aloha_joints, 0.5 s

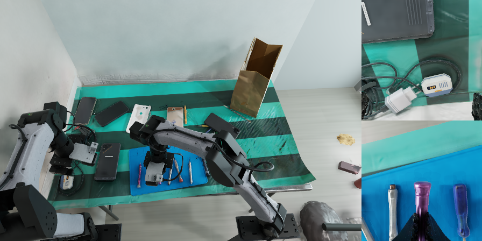R joints 56 135 117 -80 -14 -116, 200 64 44, -28 1 -96, 16 99 -4, 9. L joints 9 81 69 -78 0 109, 225 350 137, -2 0 -100, -98 18 2, 93. Camera -109 5 864, 56 -3 -83, -6 -100 0
[0.166, 1.417, 1.202, -1.367, 0.005, 1.906, 0.99, 0.978, 2.359, 2.036, -1.400, -0.243, -2.020, 0.09]

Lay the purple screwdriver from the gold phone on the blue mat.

[0.166, 1.417, 1.202, -1.367, 0.005, 1.906, 1.00, 0.989, 2.368, 1.991, -1.348, -0.292, -2.037, 0.00]
